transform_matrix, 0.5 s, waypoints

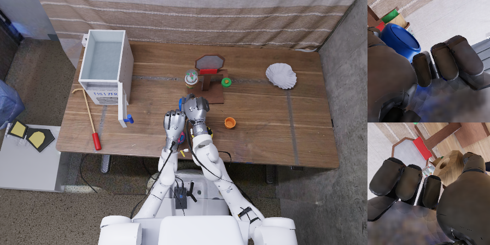R 538 -10 235, 58 -27 -77, -81 -10 -58, 53, tips -54 -134 234, -56 -199 235, -22 -142 136, 2 -144 130, 17 -149 127. L 546 49 206, 91 -4 -41, 40 27 88, 64, tips -79 133 216, -81 212 217, -40 149 120, -16 154 117, 1 158 112. Camera 50 49 1221, 38 0 -93, 2 -100 1
right matrix: -0.081 -0.809 0.583 0.538 -0.958 -0.098 -0.270 -0.010 0.275 -0.580 -0.766 0.235; gripper: 0.053; thumb: -0.054 -0.134 0.234; index: -0.056 -0.199 0.235; middle: -0.022 -0.142 0.136; ring: 0.002 -0.144 0.130; little: 0.017 -0.149 0.127
left matrix: -0.078 0.401 0.913 0.546 0.963 0.269 -0.036 0.049 -0.260 0.876 -0.407 0.206; gripper: 0.064; thumb: -0.079 0.133 0.216; index: -0.081 0.212 0.217; middle: -0.040 0.149 0.120; ring: -0.016 0.154 0.117; little: 0.001 0.158 0.112

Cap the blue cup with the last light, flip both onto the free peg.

right matrix: -0.018 -0.802 0.597 0.541 -0.999 0.045 0.031 -0.025 -0.052 -0.596 -0.801 0.220; gripper: 0.036; index: -0.055 -0.198 0.235
left matrix: -0.145 0.373 0.916 0.544 0.987 -0.015 0.162 0.043 0.074 0.928 -0.366 0.218; gripper: 0.047; index: -0.082 0.212 0.216
